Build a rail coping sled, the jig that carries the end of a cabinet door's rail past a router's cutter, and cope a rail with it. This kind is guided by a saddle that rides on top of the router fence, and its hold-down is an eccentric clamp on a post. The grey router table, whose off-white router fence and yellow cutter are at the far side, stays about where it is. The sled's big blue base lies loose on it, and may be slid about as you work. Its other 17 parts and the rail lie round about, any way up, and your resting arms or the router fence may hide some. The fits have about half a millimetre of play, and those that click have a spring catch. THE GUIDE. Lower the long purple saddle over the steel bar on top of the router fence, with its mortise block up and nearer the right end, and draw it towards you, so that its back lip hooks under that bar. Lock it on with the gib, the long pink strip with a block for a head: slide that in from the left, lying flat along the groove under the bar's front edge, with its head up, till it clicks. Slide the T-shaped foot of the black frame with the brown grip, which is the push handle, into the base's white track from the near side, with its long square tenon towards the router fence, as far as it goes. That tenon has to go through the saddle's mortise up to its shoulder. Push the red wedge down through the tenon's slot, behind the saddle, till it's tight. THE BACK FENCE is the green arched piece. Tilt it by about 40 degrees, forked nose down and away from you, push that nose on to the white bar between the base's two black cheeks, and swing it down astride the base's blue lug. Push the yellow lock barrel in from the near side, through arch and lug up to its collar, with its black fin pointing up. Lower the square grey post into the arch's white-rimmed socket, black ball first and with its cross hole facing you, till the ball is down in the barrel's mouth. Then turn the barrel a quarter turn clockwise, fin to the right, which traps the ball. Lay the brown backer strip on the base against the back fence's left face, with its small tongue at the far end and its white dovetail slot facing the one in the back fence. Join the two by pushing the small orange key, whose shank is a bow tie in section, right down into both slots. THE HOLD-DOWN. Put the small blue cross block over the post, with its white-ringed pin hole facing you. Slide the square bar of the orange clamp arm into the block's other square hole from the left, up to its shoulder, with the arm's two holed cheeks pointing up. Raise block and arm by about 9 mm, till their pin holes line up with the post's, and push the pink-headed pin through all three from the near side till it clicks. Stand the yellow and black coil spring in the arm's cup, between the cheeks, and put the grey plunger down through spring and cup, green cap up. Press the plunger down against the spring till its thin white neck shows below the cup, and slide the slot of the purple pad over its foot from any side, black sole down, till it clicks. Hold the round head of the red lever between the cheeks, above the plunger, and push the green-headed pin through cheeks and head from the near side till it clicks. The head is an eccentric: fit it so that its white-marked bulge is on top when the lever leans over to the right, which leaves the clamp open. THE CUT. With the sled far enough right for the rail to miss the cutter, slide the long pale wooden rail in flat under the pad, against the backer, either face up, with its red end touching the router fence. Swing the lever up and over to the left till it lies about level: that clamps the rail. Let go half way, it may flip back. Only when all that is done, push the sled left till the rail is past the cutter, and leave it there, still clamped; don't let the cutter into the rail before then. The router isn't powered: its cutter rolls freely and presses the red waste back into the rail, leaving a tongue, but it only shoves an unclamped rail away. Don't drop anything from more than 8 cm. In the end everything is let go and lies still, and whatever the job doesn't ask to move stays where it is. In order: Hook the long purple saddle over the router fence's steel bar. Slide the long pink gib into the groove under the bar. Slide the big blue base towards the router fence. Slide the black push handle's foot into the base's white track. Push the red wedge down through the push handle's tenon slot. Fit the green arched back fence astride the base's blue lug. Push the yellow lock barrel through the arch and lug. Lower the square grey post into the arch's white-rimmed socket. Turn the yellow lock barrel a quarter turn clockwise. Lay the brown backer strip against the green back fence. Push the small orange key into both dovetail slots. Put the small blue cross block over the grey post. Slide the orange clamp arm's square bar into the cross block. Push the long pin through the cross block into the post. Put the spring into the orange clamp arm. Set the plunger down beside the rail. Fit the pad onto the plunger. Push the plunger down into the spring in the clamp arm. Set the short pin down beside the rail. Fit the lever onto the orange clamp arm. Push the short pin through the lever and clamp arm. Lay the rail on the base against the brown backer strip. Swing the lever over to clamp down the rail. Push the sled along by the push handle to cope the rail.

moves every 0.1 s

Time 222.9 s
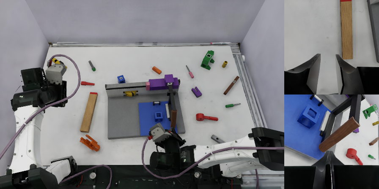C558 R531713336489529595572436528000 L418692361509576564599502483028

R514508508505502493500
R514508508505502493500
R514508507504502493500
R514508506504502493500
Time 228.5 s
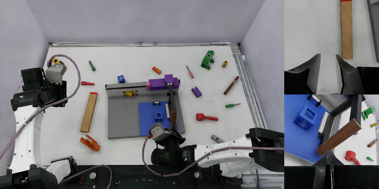C558 R531715339490527596571434526000 L418692361509576564599502483028

R510504500501502496500
R510504500501502496500
R510503500502501496500
R510503500502501496500
R510505502502501496500
R510507504502502496500
R510509505502502496500
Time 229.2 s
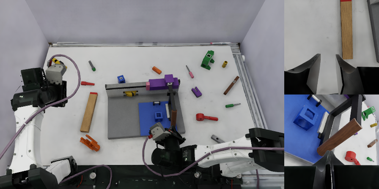C558 R532715340490526596571434525000 L418692361509576564599502483028

R509509507501502496500
R508511506501501496500
R507511506501500496500
R506512504500500496500
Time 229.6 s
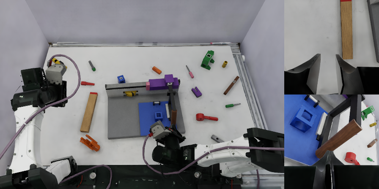C558 R532716342491525596571434524000 L418692361509576564599502483028

R506511504500500496500
R505510502500500496500
R506509501500499496500
R507509500499499495500
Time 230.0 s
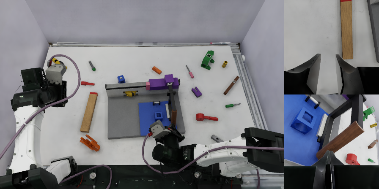C558 R532716342491525597571434523000 L418692361509576564599502483028

R508508500499500495500
R508508500499500495500
R508508499499500496500
R508508499499500496500
R508508499499500496500
R508507499499500496500
R508508499499500496500
R508507500500500496500
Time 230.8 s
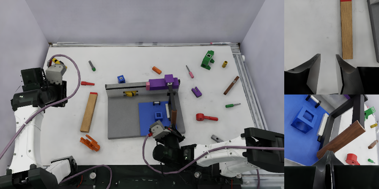C558 R532717342491525596571434524000 L418692361509576564599502483028

R507506500500500496500
R507506500500501496500
R505504500500501497500
R505504500
R505504500
R505504500
R505504500500501497500
R505504500
